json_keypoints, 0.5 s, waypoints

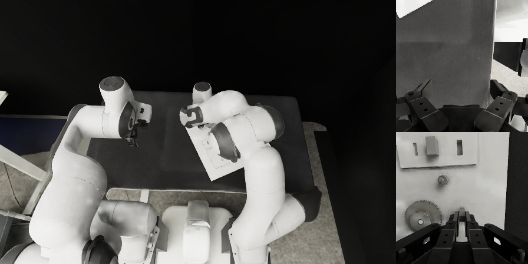R 548 -19 41, -1 1 -100, -38 93 1, 9. L 329 243 318, 1 0 -100, -100 0 -1, 85. Camera -122 -15 1177, 48 1 -88, 3 -100 1
{"right": {"points": [549.7, -19.8, 160.8, 553.6, -32.4, 40.7, 542.7, -5.9, 41.0]}, "left": {"points": [327.5, 242.9, 438.0, 276.5, 242.8, 317.3, 381.4, 242.5, 318.6]}}

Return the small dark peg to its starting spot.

{"right": {"points": [552.6, -19.6, 159.3, 557.5, -28.3, 39.3, 550.1, -9.7, 39.3]}}
